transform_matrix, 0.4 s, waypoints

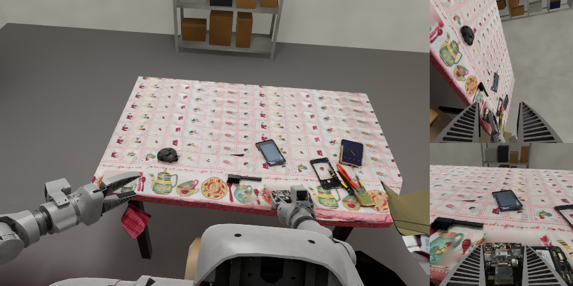R 614 -168 46, 84 13 -53, 15 -99 0, 61. L 434 293 263, 74 -58 -33, 23 -24 94, 60. Camera -114 45 988, 71 4 -70, 9 -100 4
right matrix: 0.519 0.150 0.842 0.614 0.081 -0.989 0.126 -0.168 0.851 0.003 -0.525 0.046; gripper: 0.061
left matrix: 0.626 0.234 0.744 0.434 0.779 -0.242 -0.579 0.293 0.045 0.942 -0.333 0.263; gripper: 0.060

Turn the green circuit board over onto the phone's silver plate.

right matrix: 0.520 0.150 0.841 0.613 0.081 -0.989 0.126 -0.168 0.850 0.003 -0.527 0.032; gripper: 0.050
left matrix: 0.625 0.234 0.745 0.434 0.779 -0.242 -0.578 0.293 0.045 0.942 -0.334 0.263; gripper: 0.062
